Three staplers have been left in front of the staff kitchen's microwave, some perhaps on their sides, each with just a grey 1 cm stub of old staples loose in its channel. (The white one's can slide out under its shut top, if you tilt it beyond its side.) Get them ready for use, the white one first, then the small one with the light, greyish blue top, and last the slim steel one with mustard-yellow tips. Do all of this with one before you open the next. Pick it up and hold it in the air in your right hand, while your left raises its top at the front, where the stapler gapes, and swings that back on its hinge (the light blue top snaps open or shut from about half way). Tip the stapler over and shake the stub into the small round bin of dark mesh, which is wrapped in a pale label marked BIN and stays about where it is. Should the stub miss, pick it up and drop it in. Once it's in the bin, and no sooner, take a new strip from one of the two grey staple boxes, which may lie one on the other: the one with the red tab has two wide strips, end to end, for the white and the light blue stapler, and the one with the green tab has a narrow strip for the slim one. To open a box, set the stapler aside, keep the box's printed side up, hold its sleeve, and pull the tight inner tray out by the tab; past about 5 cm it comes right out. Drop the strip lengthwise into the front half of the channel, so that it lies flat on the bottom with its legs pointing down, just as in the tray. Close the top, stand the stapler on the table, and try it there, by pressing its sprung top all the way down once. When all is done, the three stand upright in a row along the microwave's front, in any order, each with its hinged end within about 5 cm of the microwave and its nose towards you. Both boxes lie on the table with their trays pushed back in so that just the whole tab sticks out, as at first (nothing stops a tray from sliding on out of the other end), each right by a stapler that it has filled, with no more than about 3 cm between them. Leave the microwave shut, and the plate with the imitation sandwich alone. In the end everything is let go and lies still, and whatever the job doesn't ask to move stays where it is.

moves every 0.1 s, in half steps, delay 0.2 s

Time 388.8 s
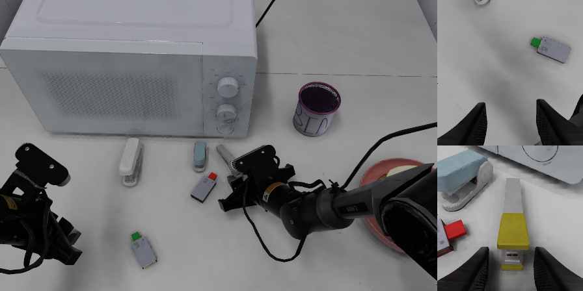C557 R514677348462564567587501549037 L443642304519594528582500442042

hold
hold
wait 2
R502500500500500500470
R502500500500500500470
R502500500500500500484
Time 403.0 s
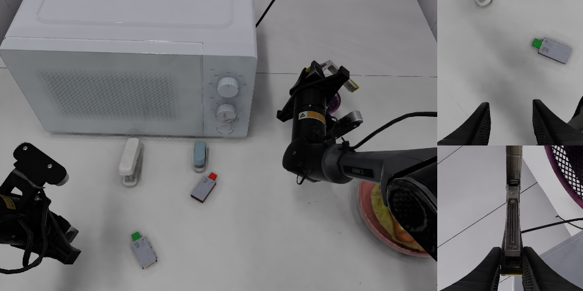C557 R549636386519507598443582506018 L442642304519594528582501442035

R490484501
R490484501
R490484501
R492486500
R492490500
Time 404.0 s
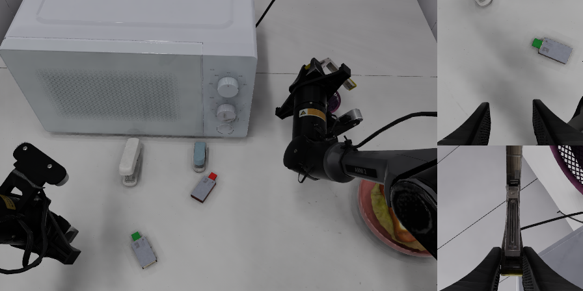C557 R549635386518506598441580506018 L442642304519594528582501442035

R488504471491490477490
R479514443485478451490
R469524424480468431490
R463534416479460417490
R461538416481458411490
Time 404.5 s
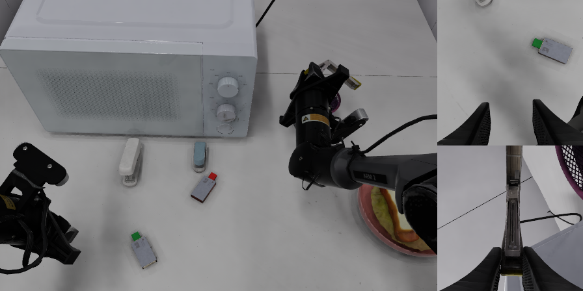C557 R547634380512509599455589498018 L442642304519594528582501442035

R463542420485456411490
R465546422487454411490
R467550422491452410490 L506502500498508504500
R467550422493450410490 L512504499498516506500
R469554424497448412490 L528510496499540516514
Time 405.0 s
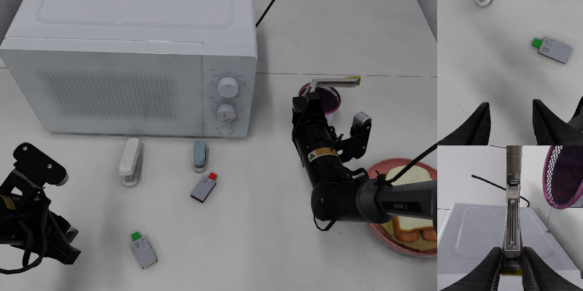C557 R539642362487522597525595482018 L442642304519594528581501442035

R471556424499446414490 L540516498500562526514
R471558422503444418490 L546522497502580534507
R473562421505442418490 L544526499502588538500
R475564419507440421490 L542530499502592538500
R477566419507438423490 L542532501502592538500
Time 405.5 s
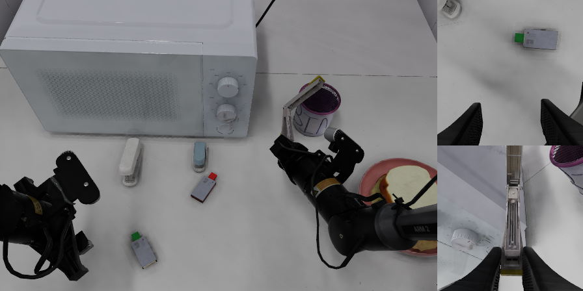C557 R532652347466536587578563505018 L449646303513597521550512414049

R477570415508434425490 L542536501504594538500
R475574411510432429490 L542538503504594538500
R474578407508432435490 L544540505504594538500
R474582405507432442490 L547542507504594538500
R481580421501448458490 L549548507504594538500
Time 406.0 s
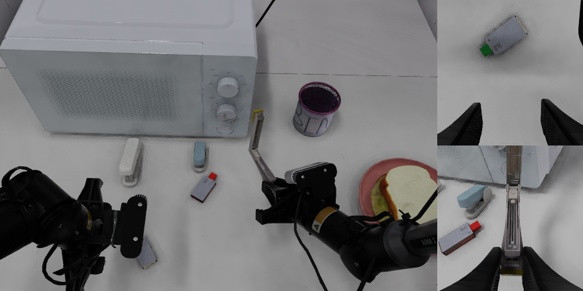C557 R526663330450551570585516550018 L457654301499599517481517403049

R488574439498464470490 L551550507504594536500
R496560462497482486490 L552554505504590534500
R499544480498494494490 L554556505504586532500
R501530490 L546546503503564524500
R504522492 L536532504503544516500
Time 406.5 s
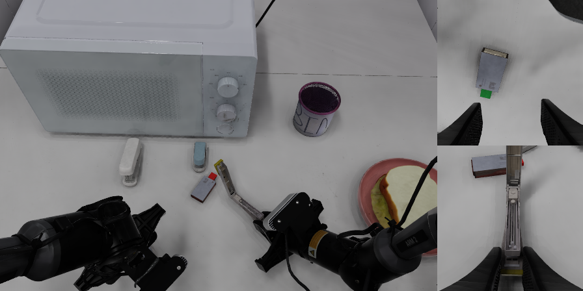C557 R523675320445561557571498571018 L465665301486596523423504436049

R504516494 L524516505502524508500
R504512496 L516508503502512504500
R504510496 L510504503
R506508496 L508504504
R506508496 L508502504
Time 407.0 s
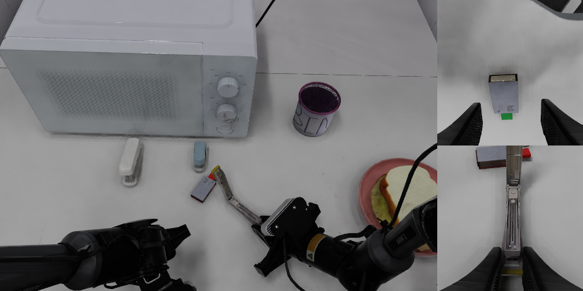C557 R522677320445562556570498572018 L469669301484595527413499451049

R504508496 L508502504
R504508496496504502515 L508502502
R504506496496502502515 L506502502
R504506496496502500510
R504506496
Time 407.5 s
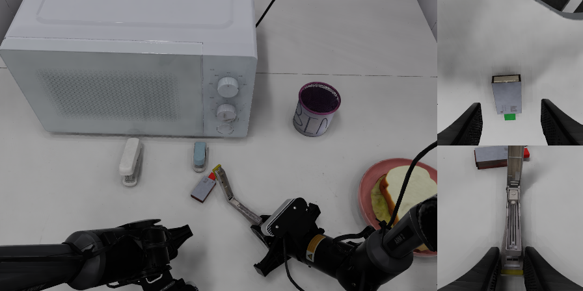C557 R522677320444561557571498571030 L470669301484595527412499452049

R504506496
R504506496
R504504496
R502504496
R502504498
R502504498
R502504498
R502504498
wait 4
R508496492 L498506502
R513488487 L498512506500498500500
R523476477 L497524512500496500500
R530464472 L493534516500494498500
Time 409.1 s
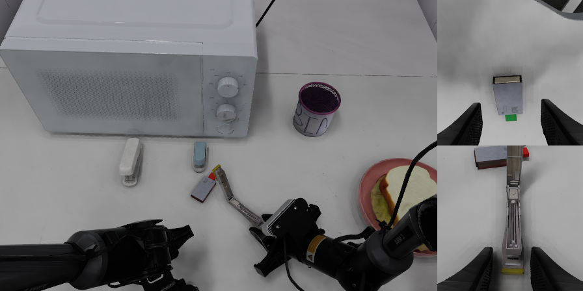C557 R523677319445561556571499570031 L470670302484595527412499452049

R523462481 L491536517500494498500
R512464491506500504500 L491536513
R502472502508500506500 L488526505
R498478506506500504500 L486518501
R497480510506498504500 L486510499
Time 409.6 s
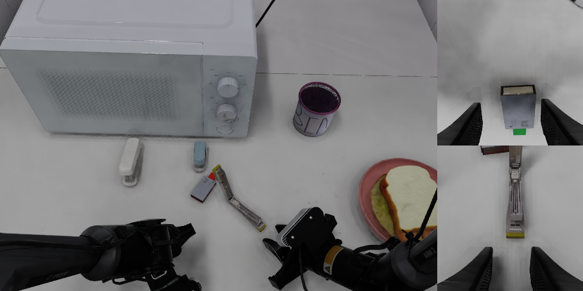C557 R529674313446564555571500570031 L471676305486595528412501452049

R495480512508498506500 L486508497
R495480512508500506500 L488506495
R493480512508500506500 L486506495
R493482512506500506500 L486506495
R495486510506500504500 L486504495
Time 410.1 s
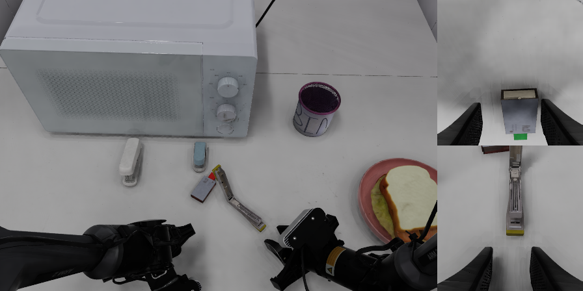C557 R529674313446564555571500570031 L471677305485595528412501452049

R496490508 L490504497498498502473
R496492506 L494502498500498502473
R498496504 L498500500500498500486
R498498504 L498500500500500500493
L500500500500500500493
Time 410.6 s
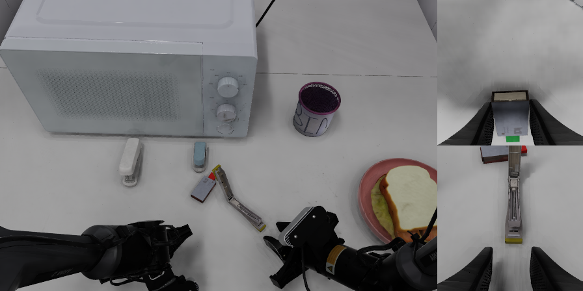C557 R528672314445562556571499570031 L469677305484595527413500451030

L500500498500500500494
L500500498500500500504
L500500498500500500490
hold
L500500500500500500504
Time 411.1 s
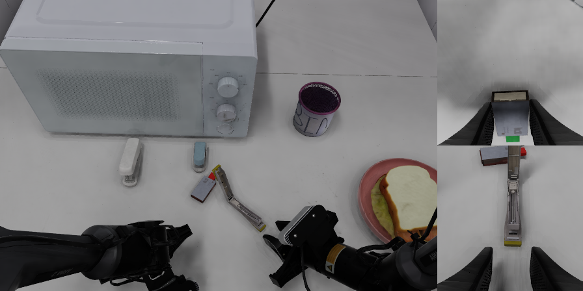C557 R528672314445561556571499570031 L469677305484595527413500450030

L500492500
L500486500
L496474500500490500500
L494464500500480500500
L492464502498454500500
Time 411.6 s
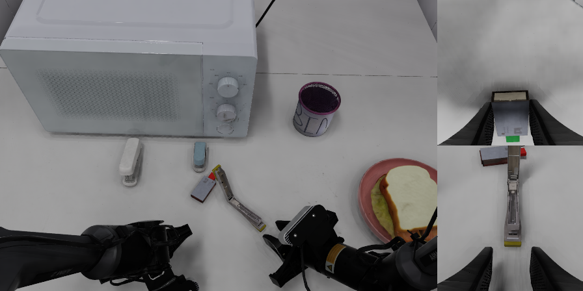C557 R528672314445561557571499570031 L469677305484595527413500450030

L492468504500432498500
L492476504500412496500
L490486501500402498500
L490494499498396498500
L490496499498394498500
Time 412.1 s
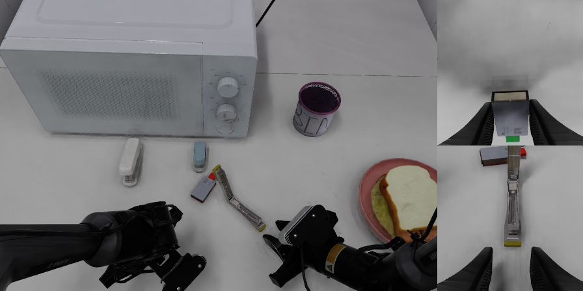C557 R528672314445561557571499570031 L467672305475595520438500422030

L492494498498394498500
L494494498498396498500
L496494496498396500500
L496494496498396498500
L498494496498396498500
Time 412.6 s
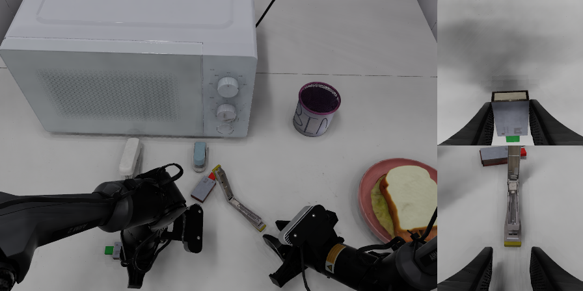C557 R528672314445561557571499570031 L464672305469595499506501400030

L500494498498396498500
L502496498498396498500
L502494500498396498500
L502494500498396496500
L504494502498396496500
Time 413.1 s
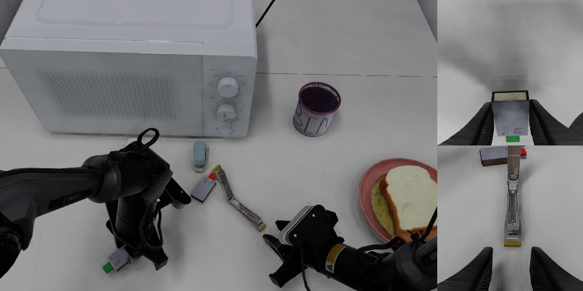C557 R528672314445561557571499570031 L461673304479595477576501435030

L504494502498396496500
L504494502498396496500
L504494504502396496500
L504492508502396496500
L505492510504396496500
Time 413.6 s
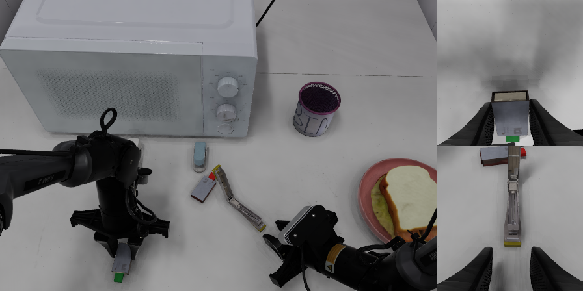C557 R528672314445561557571499570031 L460673304497595468600502495030

L505492510504396496500
R496498498 L505492512504396496500
R492498498498498500500 L503492514502396496500
R464490496498488500500 L501492516502396496500
R438482494498478500500 L501492516504394496500
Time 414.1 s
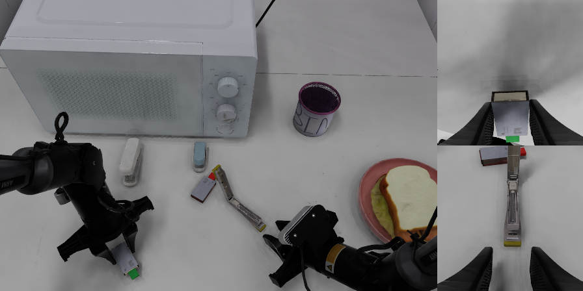C557 R528672314445562556571499570031 L459673304517595475578502563030

R397472486498460500500 L499494516504400496500
R372470478496446500500 L497496518504406496500
R358476474496436498500 L499502518504430496500
R356486473498432496500 L501508516504448496500
R360504470498434492500 L503514514504470496500
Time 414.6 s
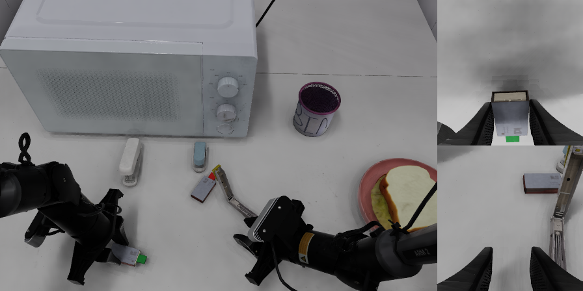C557 R510668313434562542553500585031 L457674304529595492521502598030

R364520470495436490500 L503516512504484498500
R382528473495448490500 L505514510502492498500
R398530476497458490500 L504512508502496498490
R433526482498474492500 L504506506
R457520487498486494500 L504504506502500498504
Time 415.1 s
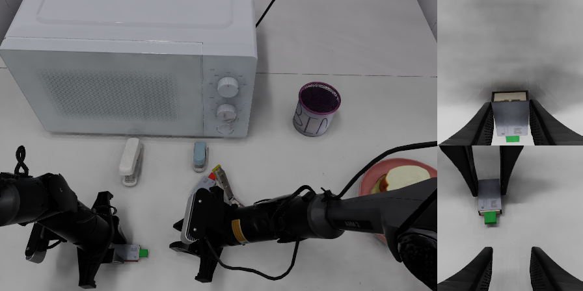C557 R481668310424564509512500599031 L457677306530595498503501600030

R482514493498494496500 L502504504
R494508496 L502502504500498500490
R500506498 L502502504
R500504498 L502502504500498500504
R500504498 L502502504
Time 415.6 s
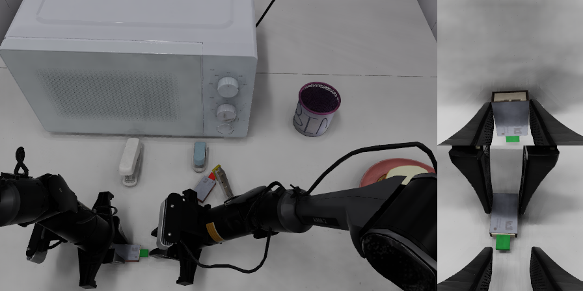C557 R473671308425566502503500600031 L457677306531595498504500600030

R500504498 L502502504500500500490
R500504498
L502502504500500500504
hold
L502502504500500500490
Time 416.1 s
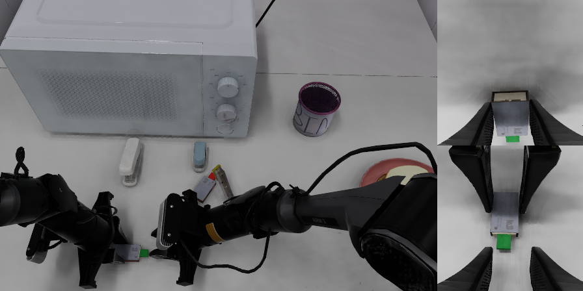C557 R473671308425566501502501600031 L457677306531595498504501600030

hold
R500502496 L502502504500500500504
R498502494
R493506490 L502502504500500500490
R491508490
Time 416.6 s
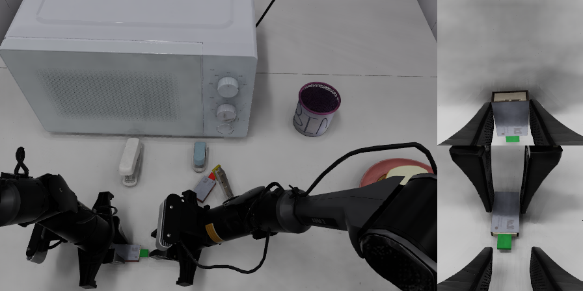C557 R473671307425566501502500600031 L457677306531595498504501600030

R488514493 L502502504500500500504
R484518497
R480518501 L502502504500500500490
R478516503
R482512503 L502502504500500500504
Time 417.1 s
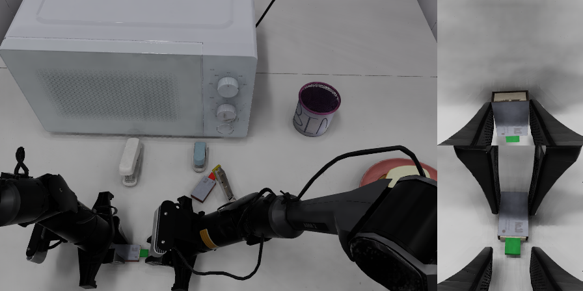C557 R470674306426567501502501600031 L457677306531595498504501600030

R486508503
R490504503 L502502504500500500490
R494500504
R498498504 L502502504500500500504
R498498502
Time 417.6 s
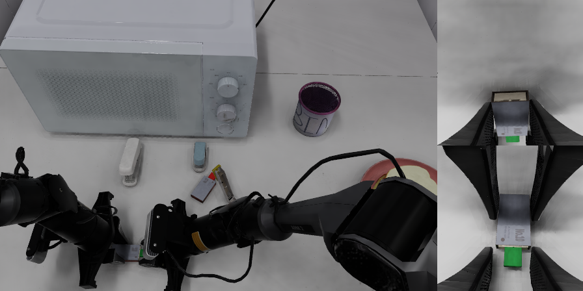C557 R468677306426567501502501600031 L457677306531595498504501600030

L502502504500500500490
hold
R500498502500502502475 L502502504500500500504
R500498502500502502475
R500500500500500500488 L502502504500500500490
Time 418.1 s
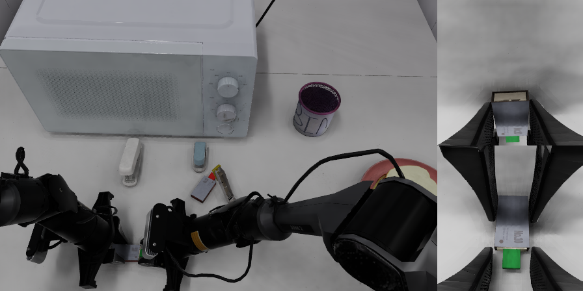C557 R467677306425566501502501600018 L457677306531595498504501600030

R502500500500500500494
R502500500500502500494 L502502502500500500504
R502500500500500500495
L502502504500500500490
hold
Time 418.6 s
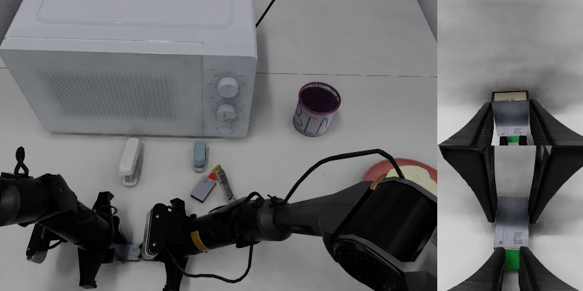C557 R467677306425566502503500600012 L457677306531595498503501600030

L502502502500500500504
hold
L502502504500500500490
hold
L502502502500500500504
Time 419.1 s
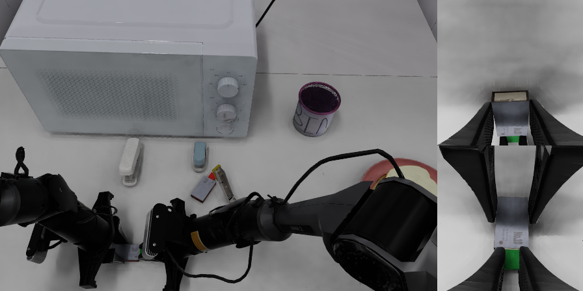C557 R467677306425566502503500600012 L457677306531595498503501600030

hold
R506500500 L502502502500500500490
R510500499
R520500497 L502502502500500500504
R530502498
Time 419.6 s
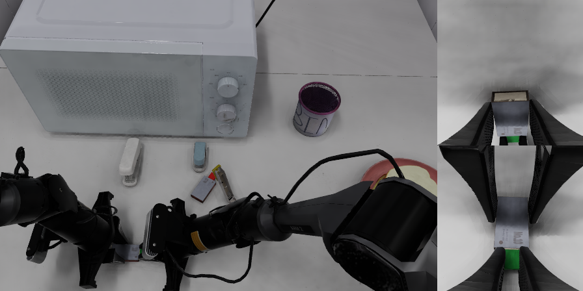C557 R467677306425566502503500600012 L457677306531595498503501600030

R536502498 L502502504500500500490
R538502498
R538500500 L502502502500500500504
R536500500
R526500498 L500502502500500500490
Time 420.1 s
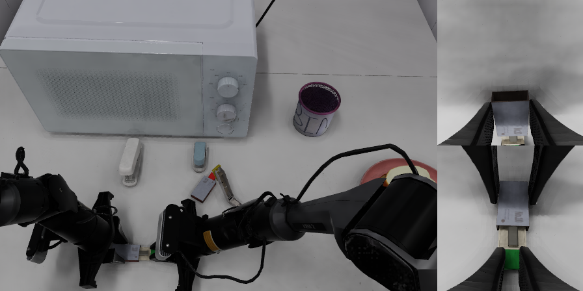C557 R473677306425566502502500600012 L457677306531595498503501600030

R518500499
R510500499 L502502502500500500504
R506500500
R506500500 L502502504500500500490
R504500500
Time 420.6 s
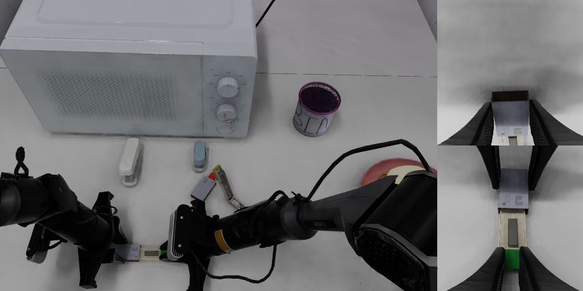C557 R477677306425566501502500600012 L457677306531595498503501600030

L500502504500500500504
hold
L502502502500500500490
hold
R500500500500500500514 L500502502500500500504
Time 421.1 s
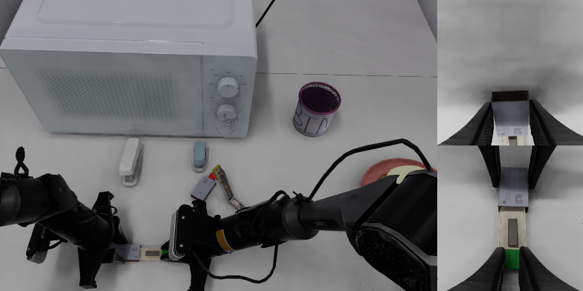C557 R477677305425566501502500600012 L457677306531595498503501600030

R500500500500500500514
R500498500500500500509 L502502504500500500490
R498496502
R498498502 L500502502500500500504
R498496502
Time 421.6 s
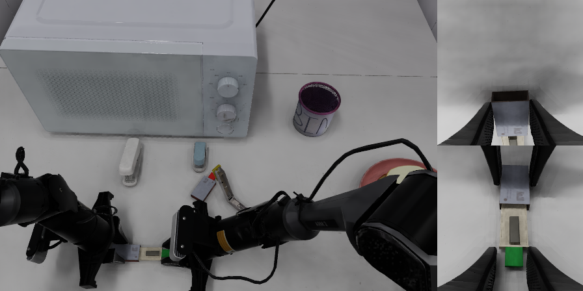C557 R478677305425566501502501600025 L457677306531595498503501600030

R498494502 L502502504500500500490
R498492502
R496484502506502500500
R494474504510504497500
R492478504525508486500
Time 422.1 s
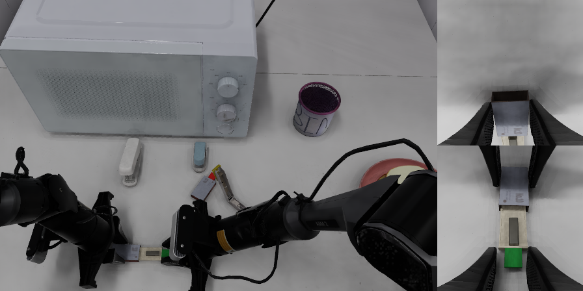C557 R478676305425566502502500600025 L457677306531595498503501600030

R488484505537510478500
R488494505542512465500
R490500505540512458500
R492502504523510455500
R493498510514510461500
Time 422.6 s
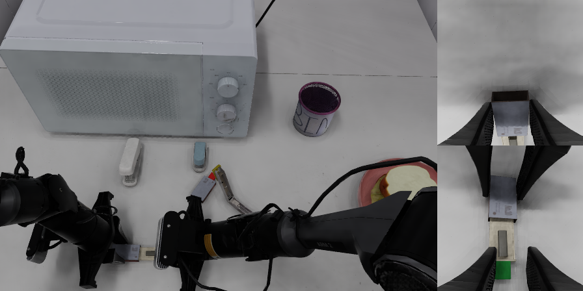C557 R476673307434573520507479598025 L457677306531595498503501600030

R492496502500506470500
R492500496480500473500
R489506485462496474500
R485508477451490485500
R487506479447490493500
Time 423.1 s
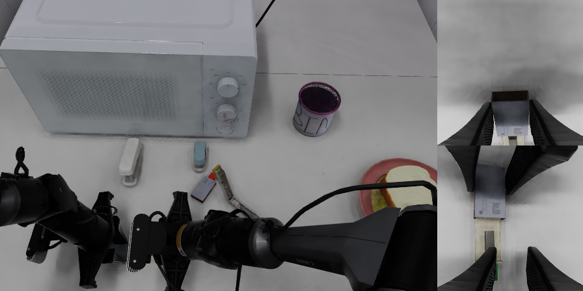C557 R474671309454585527505473596025 L457677306531595498503501600030

R491506483462490500500
R493506484474492502500
R495506488486496501500
R495506490492498498500
R498506494
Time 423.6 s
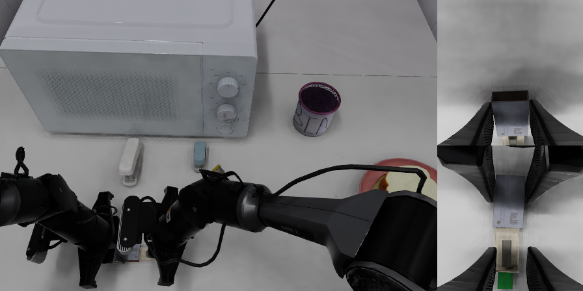C557 R472671307456590502500498600025 L457677306531595498503501600030

R498506496
R498506496
R498504496
hold
hold
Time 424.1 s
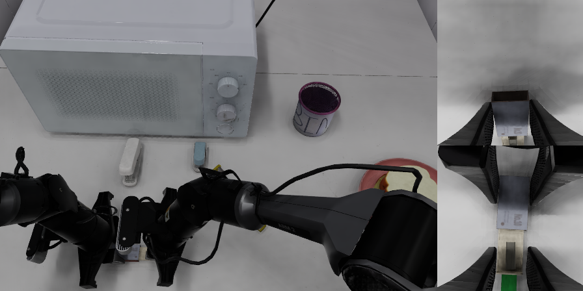C557 R471672306457590500500500600025 L457677306531595498503501600030

hold
R498504500500500500490
R498508500500502500490
R498514500500504502495
R496520502502506502500
